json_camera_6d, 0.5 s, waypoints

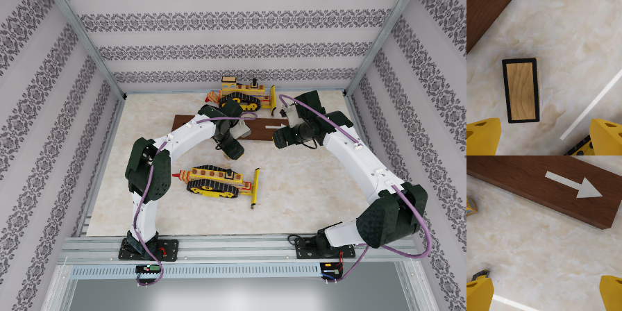R 197 -69 792, -16 3 99, 94 -31 16, 77. L -7 -27 883, 24 35 91, 63 66 -41, 64. Camera 848, -1 -49 -87
{"right": {"position": [0.197, -0.069, 0.792], "rotation": [-0.315, -0.949, -0.025, 0.935, -0.315, 0.163], "gripper": 0.077}, "left": {"position": [-0.007, -0.027, 0.883], "rotation": [0.741, -0.668, 0.063, 0.628, 0.658, -0.415], "gripper": 0.064}}

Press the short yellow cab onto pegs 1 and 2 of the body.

{"right": {"position": [0.200, -0.071, 0.780], "rotation": [-0.308, -0.951, -0.037, 0.937, -0.310, 0.159], "gripper": 0.078}, "left": {"position": [-0.011, -0.028, 0.911], "rotation": [0.722, -0.688, 0.077, 0.659, 0.648, -0.382], "gripper": 0.065}}
